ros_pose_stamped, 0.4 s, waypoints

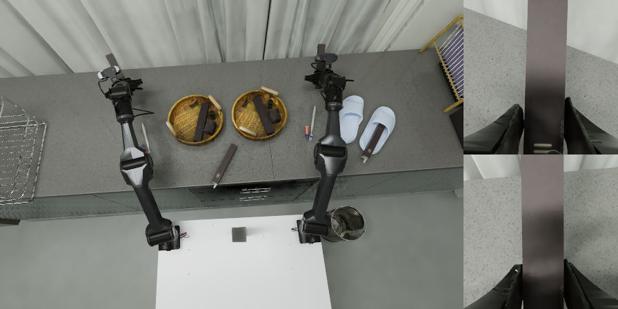R 623 -393 95, 71 -7 -70, -10 -99 0, 27. L 616 446 129, 70 30 -65, 40 -92 1, 27. Camera -43 -8 1017, 33 2 -94, -5 -100 -3
right_pose: {position: {x: 0.6235, y: -0.3927, z: 0.0954}, orientation: {x: 0.921, y: -0.047, z: 0.385, w: 0.019}}
right_gripper: {position: 0.0272}
left_pose: {position: {x: 0.6160, y: 0.4461, z: 0.1289}, orientation: {x: -0.889, y: -0.186, z: -0.410, w: 0.083}}
left_gripper: {position: 0.0271}

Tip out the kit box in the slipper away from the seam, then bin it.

right_pose: {position: {x: 0.6249, y: -0.3924, z: 0.1241}, orientation: {x: 0.907, y: -0.045, z: 0.419, w: 0.021}}
right_gripper: {position: 0.0246}
left_pose: {position: {x: 0.6169, y: 0.4460, z: 0.1287}, orientation: {x: -0.891, y: -0.187, z: -0.407, w: 0.080}}
left_gripper: {position: 0.0253}
